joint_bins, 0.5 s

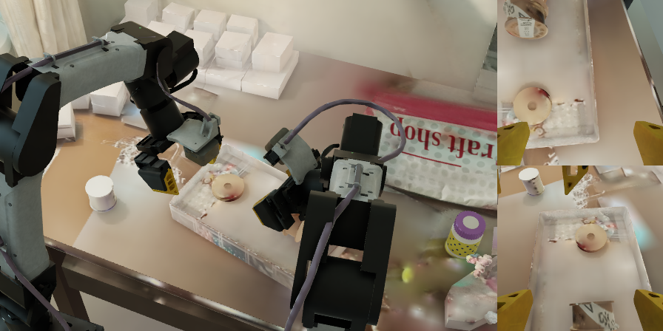R joints 7 87 52 -29 -45 -54, 309 -70 125, 21 75 -63, 96 -29 -3, 83. L joints -14 104 83 -73 30 96, 289 72 132, -18 -47 -86, -95 33 2, 83. Camera -385 -273 1052, 60 22 -77, 34 -94 0

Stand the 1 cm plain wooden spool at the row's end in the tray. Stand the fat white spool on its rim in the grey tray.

179 143 135 167 184 198 226 133 109 114 127 79 139 225
